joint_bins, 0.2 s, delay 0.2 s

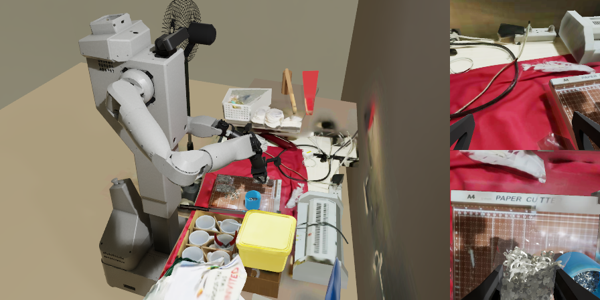R joints -73 -34 99 101 -133 -23 -59, 552 20 154, 30 15 -94, 25 -96 -8, 43. L joints -30 3 2 -126 5 27 1, 449 240 163, 93 -2 -36, 0 -100 4, 89. Camera 917 -1435 1336, -30 77 -56, 93 36 0

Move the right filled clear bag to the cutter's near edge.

123 126 137 141 128 130 128 0 128 128 128 128 128 128 128 252
